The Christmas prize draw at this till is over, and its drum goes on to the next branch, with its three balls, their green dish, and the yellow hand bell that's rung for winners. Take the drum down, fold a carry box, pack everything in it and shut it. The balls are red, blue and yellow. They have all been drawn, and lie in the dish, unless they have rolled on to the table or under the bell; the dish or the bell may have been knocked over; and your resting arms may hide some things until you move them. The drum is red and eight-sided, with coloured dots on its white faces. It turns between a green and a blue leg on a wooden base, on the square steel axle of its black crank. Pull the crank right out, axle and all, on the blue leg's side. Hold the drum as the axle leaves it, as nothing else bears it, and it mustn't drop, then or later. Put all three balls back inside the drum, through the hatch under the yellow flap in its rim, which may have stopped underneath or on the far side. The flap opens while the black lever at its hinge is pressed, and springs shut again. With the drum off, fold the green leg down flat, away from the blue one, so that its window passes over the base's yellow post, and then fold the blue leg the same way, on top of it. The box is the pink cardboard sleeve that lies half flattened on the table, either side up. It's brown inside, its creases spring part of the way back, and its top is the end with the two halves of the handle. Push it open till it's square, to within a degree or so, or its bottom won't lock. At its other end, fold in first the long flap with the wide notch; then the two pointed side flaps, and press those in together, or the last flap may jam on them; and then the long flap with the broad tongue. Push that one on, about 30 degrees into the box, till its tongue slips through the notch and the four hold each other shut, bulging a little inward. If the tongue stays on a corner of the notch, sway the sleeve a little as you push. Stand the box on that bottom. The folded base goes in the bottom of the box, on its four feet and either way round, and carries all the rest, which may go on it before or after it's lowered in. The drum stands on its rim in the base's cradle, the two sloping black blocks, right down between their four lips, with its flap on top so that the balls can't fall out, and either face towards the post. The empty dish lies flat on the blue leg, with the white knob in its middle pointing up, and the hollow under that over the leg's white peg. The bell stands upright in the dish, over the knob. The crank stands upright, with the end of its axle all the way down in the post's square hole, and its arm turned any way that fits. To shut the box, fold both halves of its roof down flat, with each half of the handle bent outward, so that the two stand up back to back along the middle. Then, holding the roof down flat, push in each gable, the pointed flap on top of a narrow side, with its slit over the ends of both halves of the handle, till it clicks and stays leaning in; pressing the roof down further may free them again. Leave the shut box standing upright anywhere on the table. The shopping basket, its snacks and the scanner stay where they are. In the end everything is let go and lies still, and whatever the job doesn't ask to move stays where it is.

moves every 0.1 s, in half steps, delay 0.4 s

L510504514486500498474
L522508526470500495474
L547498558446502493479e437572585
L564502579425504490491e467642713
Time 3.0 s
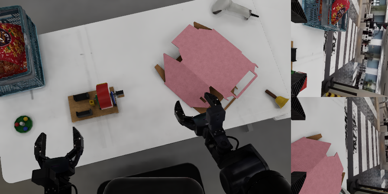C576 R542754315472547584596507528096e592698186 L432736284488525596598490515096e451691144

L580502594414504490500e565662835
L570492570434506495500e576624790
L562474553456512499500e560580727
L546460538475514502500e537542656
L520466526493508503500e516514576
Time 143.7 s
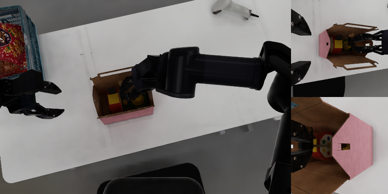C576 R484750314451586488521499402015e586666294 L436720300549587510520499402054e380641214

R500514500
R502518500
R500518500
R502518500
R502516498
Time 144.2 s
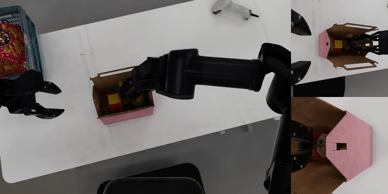C576 R484753314451586488521499402015e586668293 L436720300549587510520499402054e380641214

R502516498
R502518500
R502518500
R502518500
R502518500
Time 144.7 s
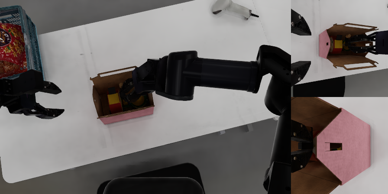C576 R484756314451586488521499402015e585669293 L436720300549587510520499402054e380641214

R502516498
R502516498
R502518500
R502518500
R500500500
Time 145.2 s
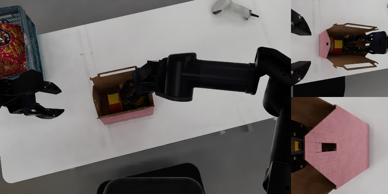C576 R484760314451586488521499402015e585671293 L436720300549587510520499402054e380641214

R500500500500500500490
hold
hold
hold
hold
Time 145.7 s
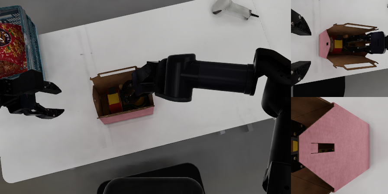C576 R483761314451586488521499402015e584672292 L436720300549587510520499402054e380641214

R502502500500500500514 L527504494500500498482
R500502500500500500507 L557506489500500498482
R500502500500500500505 L605508475501502496486
L639510468501502494495
R500474500 L648512461499504494500
R500450500 L638510464501504496500
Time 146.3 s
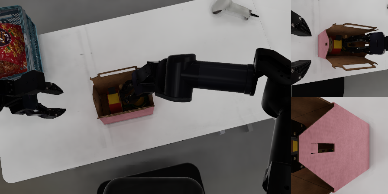C576 R483761314450586488522499402015e584672292 L437720300549587511521500402050e380641214

R507410505 L600506474e519528546
R519388507 L566504480501502496500e513528531
R529362519502500502514 L532500493
R531350523502500502514 L511498498
R511374555503500505511
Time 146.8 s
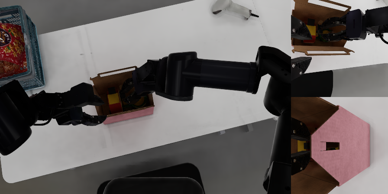C576 R484756313451586487521498402021e586669293 L470723292552585511521500402037e383643226

R489406577503500509505
R488460575501502506500
R490494561501504504500
R495506530
R498504510
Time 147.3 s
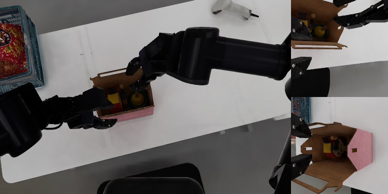C576 R490726320449585486522497402034e593655295 L476724291554584511521500402037e385646229

hold
hold
hold
hold
R498518498 L500520500
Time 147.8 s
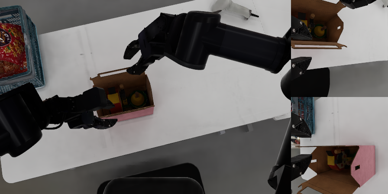C576 R488723331447584488520499402035e590654296 L476723291554584511521500402037e385647229

R500538498 L500538500
R502548498 L499550496
R502546500 L499548496
R500526500498500500464 L498530498498500502463
R500510498498500500464 L498512498498500502463
R498498500500500500474 L498502500500500500474
R498498500500500500493 L498502500500500500493
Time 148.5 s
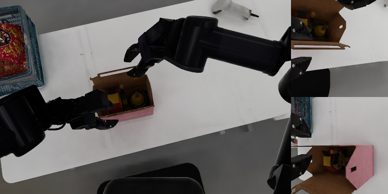C576 R488730330447584488520499402035e590656296 L477730291554583512521500402037e385649230

hold
hold
hold
hold
hold
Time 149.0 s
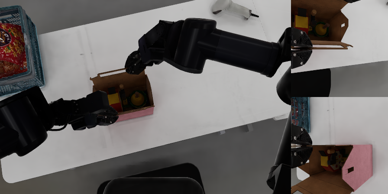C576 R488732330447584487520498402002e590658296 L477732291554584511521499402005e386650230

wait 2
R502500486 L495500515
R507502473 L491498531
R509512457 L488500549
R510520451 L487502555
R509524457 L487510557
R507524467 L487516555
R505514483 L491518541
R503506492 L494520525
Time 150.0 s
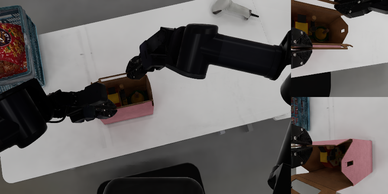C576 R489733325447584488520498402002e592658295 L475732297554584510520499402005e387650233

L498512514
L499504504
hold
hold
hold
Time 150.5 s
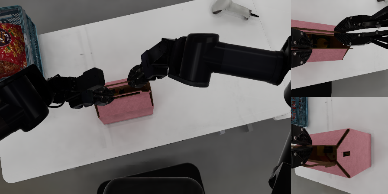C576 R490736320447584487520498402002e594660293 L473736307554584511521499402003e390652238

hold
hold
R500502498500500500514 L500500500500500500514
R500502498500500500508 L500500500500500500508
R500502500500500500505 L500500500500500500506
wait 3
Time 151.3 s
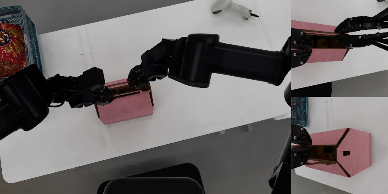C576 R490736319447584487520498402006e595660293 L473736308554584511521499402007e390652238

R502478502 L500480500
R502456502 L500458500
R532450505500500512508 L514448516497502520540
R562458506498500522508 L526454529493502541540
R610486510493502529507 L537462532495504542540
R623494506492500537500 L523478532496500536522
R604534507493502527500 L509492518497498520511
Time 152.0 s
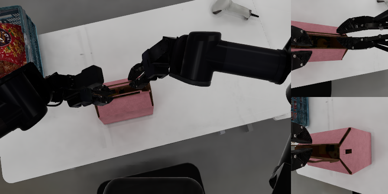C576 R491732319446583487521498402010e598658291 L472733308551586510522498402015e392649240

R562560504495502515500 L505494507
R519584495495500507500 L495498503
R504602499
R493584495
R497560495
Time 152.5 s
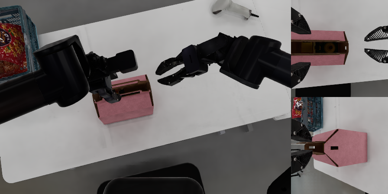C576 R514731321427566483521499402017e618658276 L478727313526597505521499402059e408641259

R498528502
R498508498
hold
hold
R494498499 L500522500
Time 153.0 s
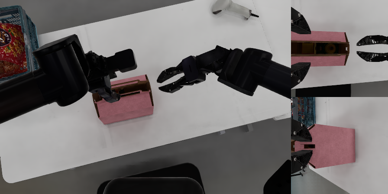C576 R515749321425564482521498402017e615666276 L477727313525597505521499402060e408641259

R490498498 L500544500
R492498499 L497570495
R494498499 L499578496
L499568496
L500554498
L500526500500502500482
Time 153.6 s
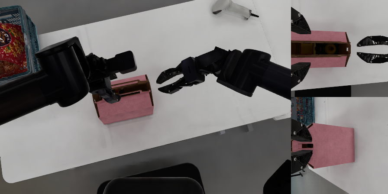C576 R515750320425564482521497402017e615666277 L477730314526597505521500402060e408643259

L500508498500502500482
L500504500500500500478
L500508502500500500487
L500512500500500500485
L500516498500500500490
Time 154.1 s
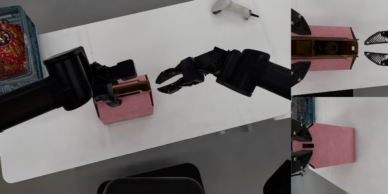C576 R514750320425564482521497402017e614666277 L477744313526597505521499402056e409650259

L500518498500500500485
L500520500500500500489
L500520500500500502487
L500520500500500502491
L500520500502500500491e503520496
